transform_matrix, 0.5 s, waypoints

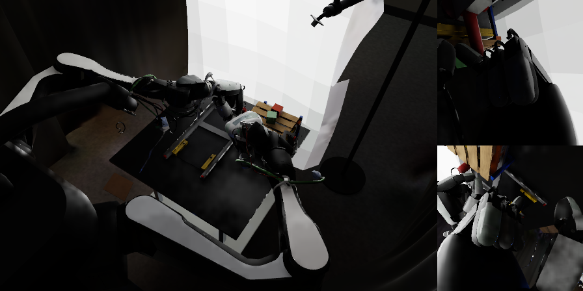R 386 -170 133, -25 23 -94, -68 -74 0, 52, tips 35 109 72, 37 33 78, 23 74 6, 39 72 -7, 54 70 -19. L 537 -66 101, -4 -87 -49, 100 -4 0, 0, tips 36 -86 70, 35 -60 71, 19 -74 13, 34 -73 -1, 49 -73 -14. Camera -164 -429 899, 55 34 -77, 53 -85 0
right matrix: 0.694 -0.675 -0.249 0.386 -0.634 -0.738 0.232 -0.170 -0.341 -0.003 -0.940 0.133; gripper: 0.052; thumb: 0.035 0.109 0.072; index: 0.037 0.033 0.078; middle: 0.023 0.074 0.006; ring: 0.039 0.072 -0.007; little: 0.054 0.070 -0.019
left matrix: 0.021 0.999 -0.038 0.537 0.493 -0.043 -0.869 -0.066 -0.870 -0.001 -0.494 0.101; gripper: 0.000; thumb: 0.036 -0.086 0.070; index: 0.035 -0.060 0.071; middle: 0.019 -0.074 0.013; ring: 0.034 -0.073 -0.001; little: 0.049 -0.073 -0.014

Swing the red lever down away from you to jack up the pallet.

right matrix: 0.694 -0.675 -0.249 0.387 -0.634 -0.737 0.232 -0.169 -0.340 -0.004 -0.940 0.133; gripper: 0.056; thumb: 0.035 0.108 0.072; index: 0.037 0.034 0.078
left matrix: 0.026 0.999 -0.037 0.553 0.489 -0.045 -0.871 -0.065 -0.872 0.005 -0.490 0.106; thumb: 0.036 -0.087 0.070; index: 0.035 -0.059 0.072; little: 0.048 -0.073 -0.014
